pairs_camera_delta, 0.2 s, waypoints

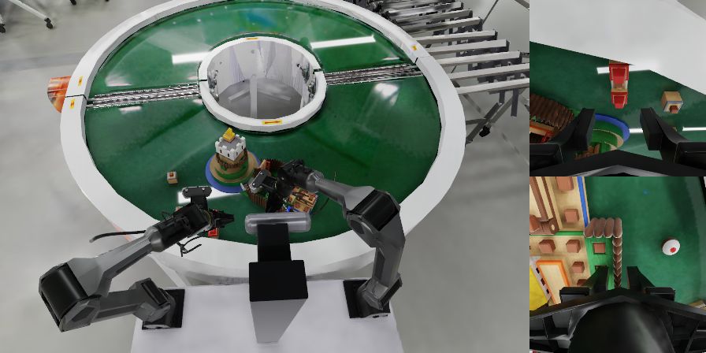R 34 94 984, -17 48 86, -49 71 -50, 23. L -168 134 873, -2 18 98, -100 8 -4, 51. Camera 920, 1 -57 -82

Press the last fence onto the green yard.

R: position x=+5 y=-6 z=-17 rotation rx=-1.0 ry=+0.5 rz=-0.3 grip=+1 | L: position x=+0 y=+0 z=+0 rotation rx=+0.0 ry=+0.1 rz=+0.0 grip=+1
